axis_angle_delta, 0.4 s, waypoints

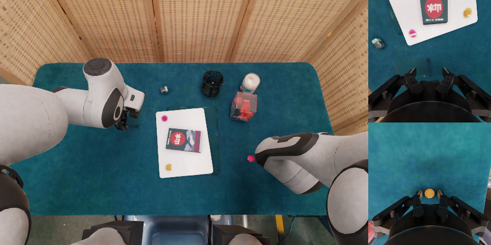R 318 -398 19, 0 0 -100, -100 9 0, 45. L 473 207 106, 0 0 -100, -98 18 1, 74. Camera 159 -22 860, 37 1 -93, 4 -100 0

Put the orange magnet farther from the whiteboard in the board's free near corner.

right position: 0.1 0.1 0.1; rotation: 0.55 -0.83 -0.10 0.1; gripper: 0.0
left position: 0.0 0.0 0.0; gripper: 7.4
